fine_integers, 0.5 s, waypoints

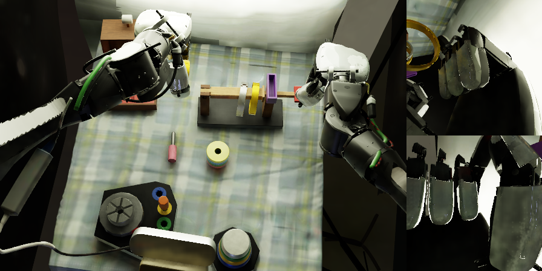R 556 -200 110, 33 67 -67, -89 45 1, 0, tips 42 83 63, 45 58 67, 27 75 4, 41 71 -10, 53 70 -27. L 547 36 150, -8 -40 -91, 99 5 -12, 61, tips 16 -115 84, 16 -28 86, 19 -74 17, 37 -73 8, 51 -74 -6. Camera 11 -50 1016, 43 4 -90, 8 -100 0
55646,-20011,11013,-12433,20202,5629,0,4243,8299,6256,4518,5771,6735,2682,7474,418,4138,7117,-1032,5270,6953,-2685,54658,3585,15019,19558,21158,-5257,6087,1565,-11512,8370,1634,-2791,8574,1919,-7361,1730,3682,-7339,808,5121,-7447,-608

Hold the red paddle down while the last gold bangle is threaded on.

55652,-20015,11026,-12435,20202,5632,0,4249,8315,6259,4509,5858,6693,2682,7474,418,4136,7117,-1035,5270,6953,-2685,54725,2018,15739,19739,21245,-5315,5050,1563,-11522,8370,1633,-2787,8574,1918,-7361,1727,3685,-7339,813,5121,-7447,-608
